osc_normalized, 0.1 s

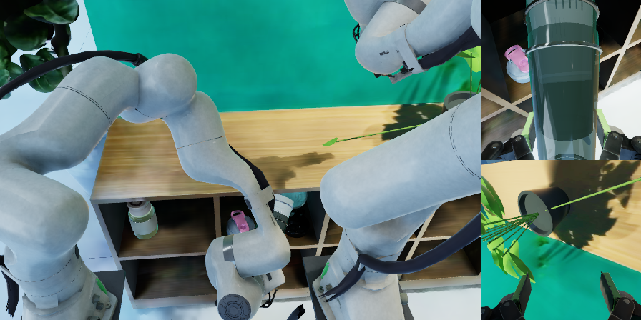R 421 -512 579, 25 -62 -74, 9 78 -62, 87. L 192 -121 107, 73 -25 -64, -41 -91 -11, 74. Camera -427 -18 1092, 73 -6 -68, -8 -100 0

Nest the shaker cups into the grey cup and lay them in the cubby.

[0.000, 0.000, 0.000, 0.000, 0.000, 0.000, -0.99, 0.075, -0.043, -0.025, -0.031, 0.042, 0.060, 0.24]
